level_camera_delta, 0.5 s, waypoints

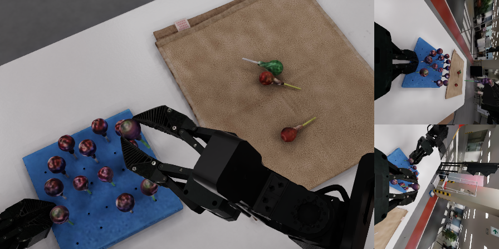R -65 530 228, -76 37 54, 50 -22 84, 25. L -215 718 176, 52 62 59, 74 3 -68, 0. Camera 745, 0 91 41, 100 0 0

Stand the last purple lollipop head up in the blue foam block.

R428601434482531510475 L498517490495499501500
